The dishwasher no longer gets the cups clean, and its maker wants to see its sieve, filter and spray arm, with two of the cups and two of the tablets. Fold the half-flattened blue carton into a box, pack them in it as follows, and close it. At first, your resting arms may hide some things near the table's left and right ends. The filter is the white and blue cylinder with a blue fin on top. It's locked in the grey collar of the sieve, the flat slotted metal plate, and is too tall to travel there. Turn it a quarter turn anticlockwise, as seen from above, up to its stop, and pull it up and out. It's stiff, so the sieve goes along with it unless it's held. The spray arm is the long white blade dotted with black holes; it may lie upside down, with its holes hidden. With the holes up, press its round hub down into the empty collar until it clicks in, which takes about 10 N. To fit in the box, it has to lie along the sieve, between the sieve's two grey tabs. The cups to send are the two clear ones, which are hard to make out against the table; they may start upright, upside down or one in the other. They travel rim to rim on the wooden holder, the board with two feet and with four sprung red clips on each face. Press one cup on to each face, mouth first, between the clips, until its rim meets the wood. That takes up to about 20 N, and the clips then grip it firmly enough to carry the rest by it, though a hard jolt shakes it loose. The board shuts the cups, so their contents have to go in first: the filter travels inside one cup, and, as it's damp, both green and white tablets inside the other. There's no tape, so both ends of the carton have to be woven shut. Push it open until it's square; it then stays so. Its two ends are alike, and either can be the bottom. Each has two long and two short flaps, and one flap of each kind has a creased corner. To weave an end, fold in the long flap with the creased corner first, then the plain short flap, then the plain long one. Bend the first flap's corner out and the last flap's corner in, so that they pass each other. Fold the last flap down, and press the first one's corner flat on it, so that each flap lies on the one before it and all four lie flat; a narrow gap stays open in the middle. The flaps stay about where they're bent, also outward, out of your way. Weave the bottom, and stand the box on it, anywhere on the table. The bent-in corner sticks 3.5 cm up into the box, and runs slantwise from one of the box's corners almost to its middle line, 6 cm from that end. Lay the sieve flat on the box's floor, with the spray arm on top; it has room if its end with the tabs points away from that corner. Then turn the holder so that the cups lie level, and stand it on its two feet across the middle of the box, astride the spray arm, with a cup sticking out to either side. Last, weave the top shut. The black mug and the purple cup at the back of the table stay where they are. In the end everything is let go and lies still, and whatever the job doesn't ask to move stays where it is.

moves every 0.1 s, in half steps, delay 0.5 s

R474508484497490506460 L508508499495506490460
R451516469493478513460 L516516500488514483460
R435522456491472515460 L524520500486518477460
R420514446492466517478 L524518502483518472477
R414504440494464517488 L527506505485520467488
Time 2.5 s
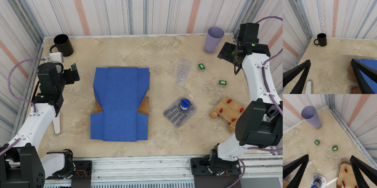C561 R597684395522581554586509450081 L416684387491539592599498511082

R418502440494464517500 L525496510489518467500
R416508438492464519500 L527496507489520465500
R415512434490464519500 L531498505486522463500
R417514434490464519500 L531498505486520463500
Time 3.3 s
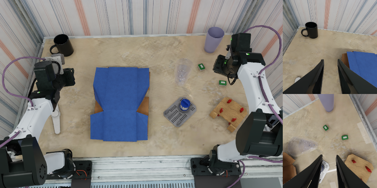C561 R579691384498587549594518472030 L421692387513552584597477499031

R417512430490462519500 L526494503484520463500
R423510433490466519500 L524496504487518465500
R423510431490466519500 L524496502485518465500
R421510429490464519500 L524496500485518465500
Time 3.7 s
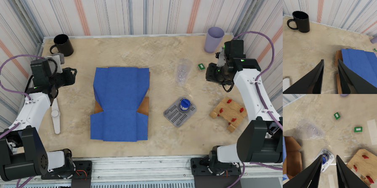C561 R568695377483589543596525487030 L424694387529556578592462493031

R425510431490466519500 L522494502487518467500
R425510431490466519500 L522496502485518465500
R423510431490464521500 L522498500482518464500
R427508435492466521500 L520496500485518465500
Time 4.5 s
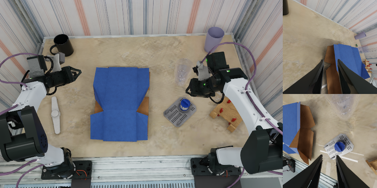C561 R544702360458588523590539517030 L429699389556555562575435489031

R422500447496466524500 L522496494482520464500
R425502449496468524500 L520496494485518465500
R422504447494466525500 L519498492484518463500
R422510445492466523500 L521496490482518462500
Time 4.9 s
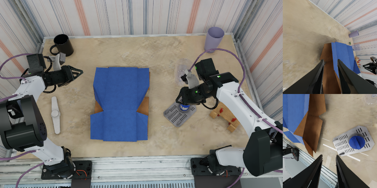C561 R534705352450586512584546527030 L431701389566551554566425490031

R424512447490468523500 L517494492484518463500
R426514443490468521500 L519494492480518460500
R428516445488470519500 L521494490478518456500
R443510453490476517500 L517492488480516460500
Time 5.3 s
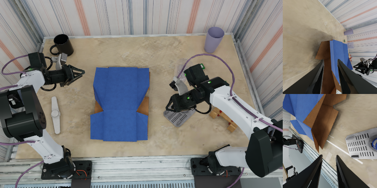C561 R523706345441581502575553539030 L433703389576546545554416494031

R456514466491484513500 L515496492487512469500
R466516477493492511500 L514496499496510478500
R470522479495494507500 L515498509505508485500
R472526481494496505500 L518502516509508487500
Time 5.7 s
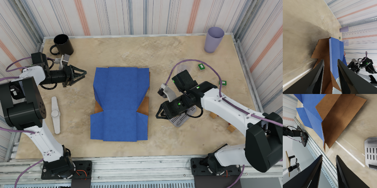C561 R512710337437577488563560549030 L435705391585538535542409497031

R480526482492498503500 L517502512507506489500
R484524483492500503500 L519498512507504491500
R490520483492500501500 L517494510507504491500
R492512485492500501500 L515494507503502490500
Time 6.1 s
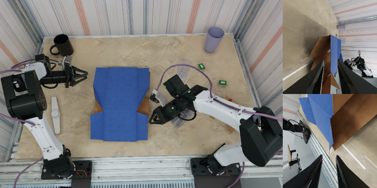C561 R507713333436575483558562553030 L436708391589533530535406499031

R493506489494500503500 L516498502499502488500
R497504490 L522502498495502488500
R497504488 L525504493491502487500
R499502488494500501500 L527506491489502487500
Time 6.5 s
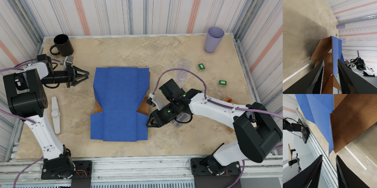C561 R505718331436574481557563552030 L437709393590532530535407495031

R499502488494500501500 L521502492489502487500
R499500490 L515498492491502487500
R499500492 L513496493493502489500
R497498494 L511496493495502488500
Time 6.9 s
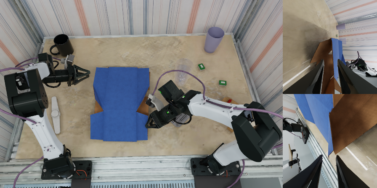C561 R504718331435574481557563552030 L439710394590532530535407494031

R499498494 L511496493495502488500
R500500496 L511496491495502488500
L511496491495502490500
L507498493495502492500
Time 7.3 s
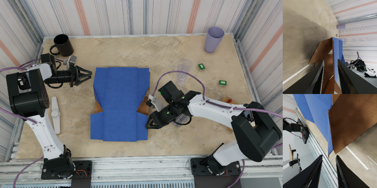C561 R504718331435574480558564550030 L440711394590532530535406496031

L504498498
hold
hold
hold
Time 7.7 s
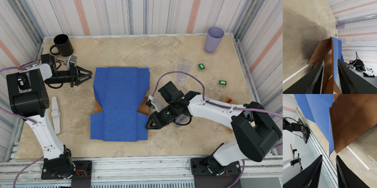C561 R504718330435573479557565550030 L441711393591530529532405497031

hold
hold
hold
hold
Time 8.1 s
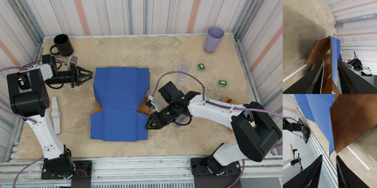C561 R504718330435573479557565550030 L441710393592528528530405497031

R494504503504500500500 L502498504502500500500
R488508505506502499500 L507498507504500500500
R484512504508502499500 L511500509
R484518504506504497500 L513502509506500497500
R484522506506506495500 L511504507
R485524508506506495500 L510504503
R485524510506506497500 L510504503504500498500
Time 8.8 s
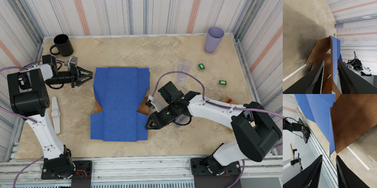C561 R503718330435573479556565551030 L442711393592528528529404499031

R485524512506506497500 L511502505
R485526512506506497500 L511502505
R483524510506504497500 L510504503
R484526506504504496500 L510506503
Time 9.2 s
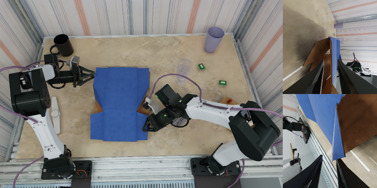C561 R500721328435573479556565551030 L444711394592527528528404499031

R488528503503504494500 L510506503
R495522507503506494500 L511504505
R499514510504506496500 L511504505
R499508514506506497500 L513504505
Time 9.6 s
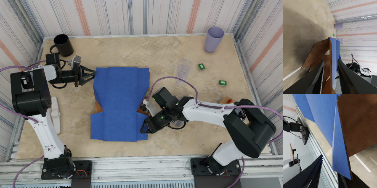C561 R498724327435573479556565551030 L445711394593526527528404499031

R501508514506504495500 L511504505506500501500
R503508512506504495500 L511504505506498501500
R503508512506504495500 L511502507506498503500
R503506510504504496500 L511504507506498503500
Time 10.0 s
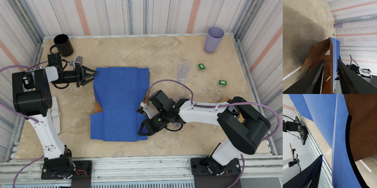C561 R496726326435573478556565550030 L447712395593526527527404499031

R501504508 L511502509508498503500
R500502504 L509504509508498503500
L509506507506498503500
L511506507504498504500
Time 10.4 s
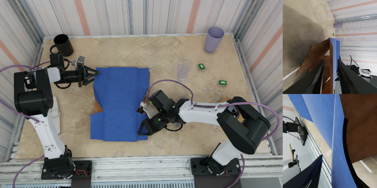C561 R496726327435574479557565551030 L449713395593525527526403500031

L512510503
L508510501502496504500
L502510502503496506500
L497506506505496506500
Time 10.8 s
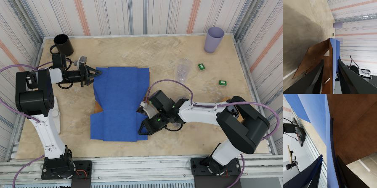C561 R497727327437575481559563550030 L451713395593524526525403499031

L495504509507496505500
L495504509507496507500
L495504509507496507500
L497504506507496505500
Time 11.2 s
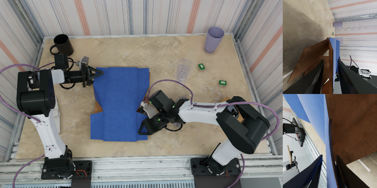C561 R497727327437575481559563550030 L453713395594524525524403501031

L496502504506496503500
hold
L498496502
L498492502
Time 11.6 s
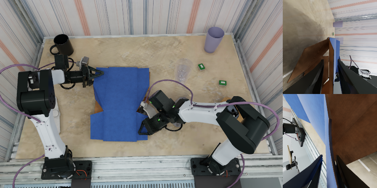C561 R497727327437575481559563550030 L453714395594525526525403501031

L500492500
L500492500
L500494498
L500494498
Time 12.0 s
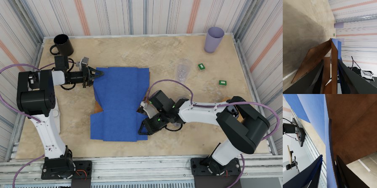C561 R497727327437575481559563550030 L453715396593525527527404499031

L500494498
L500492500
L500492500
L500492500
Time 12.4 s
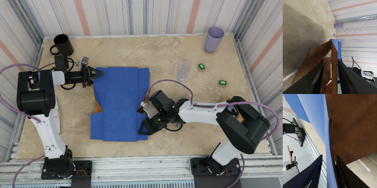C561 R497727327437575481559563550030 L453715396593525528527404499031

L500494500
hold
R498498500500500502469 L500500500498502500469
R498498500500500502469 L500500500498500500469
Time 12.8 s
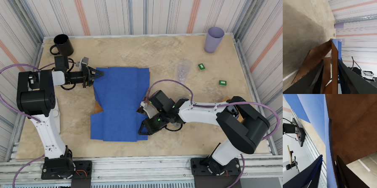C561 R497727327437575481559563550030 L453715396593525528527404499031

R498498500500500502490 L500500500498500500490
hold
hold
hold
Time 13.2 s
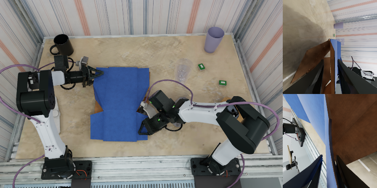C561 R497727327437575481559563550011 L453714396593525528527404498011

hold
hold
hold
hold
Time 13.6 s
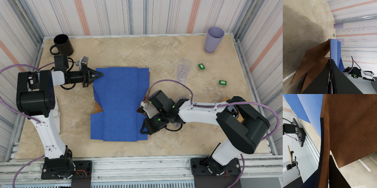C561 R497727327436575481559563550003 L453714396593525528527404499003

R502500502502498500498 L498496502502500500498
R506500503504496500498 L496494502504498502498
R511500505508492499498 L494492499506494501498
R515500507510490499498 L492488497506492501498
R519500506514486499498 L487486491506488501498
R521498510516482498498 L485486489504486502498
R525498512520480498498 L483486486502482500498
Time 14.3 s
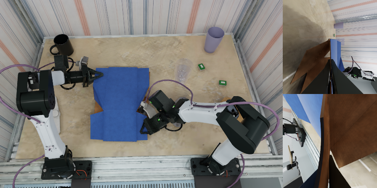C561 R496727327436575481559563550003 L453714396593526528527404499003

R528496515524478498498 L480486484502480500498
R530496519526476497498 L480488482500478498498
R529496525528476499498 L478488482498476498498
R527494529530476499498 L478488482498476498498
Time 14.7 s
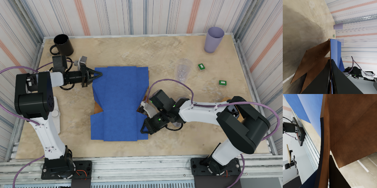C561 R497727328436575481557562554003 L452711394591526532528404496003

R525494532532476501498 L478488482498476498498
R523494534532476501498 L478490482498474498498
R524494536532474501498 L478492480498474496498
R520494536532476501498 L478494480498474496498
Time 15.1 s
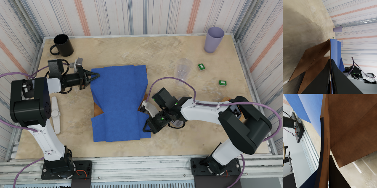C561 R500727330437575481550558564003 L449709391588526540529404498003

R518494538530476503498 L480494482498476496498
R514494539531476505498 L478492482498476498498
R512494541531476505498 L478492482498474498498
R508496539529476505498 L478494478500474498498
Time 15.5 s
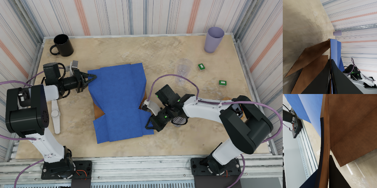C561 R503726333437576483542552575003 L446706387583526549529404502003

R508498539525476506498 L478498478500474498498
R504498538525474508498 L478500478498474498498
R502496538523474510498 L480498478498474496498
R500496536523474512498 L482498476500476496498
